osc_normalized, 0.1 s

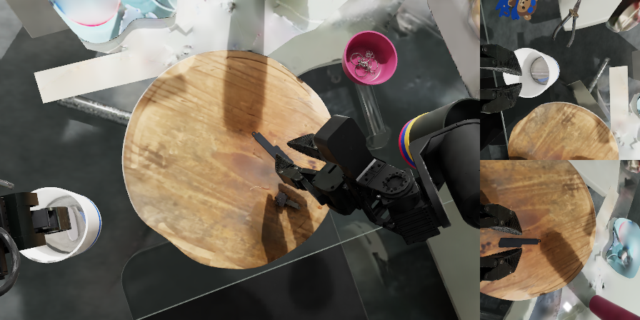R 247 -79 82, 49 25 -84, 46 -89 0, 24. L 250 281 197, -1 -12 -99, -11 -99 12, 14. Camera 203 141 867, 7 -18 -98, -32 -94 15

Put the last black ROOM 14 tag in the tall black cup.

[0.022, 0.009, -0.039, -0.003, 0.000, -0.014, 0.52, 0.000, 0.000, 0.000, 0.000, 0.000, 0.000, 0.70]
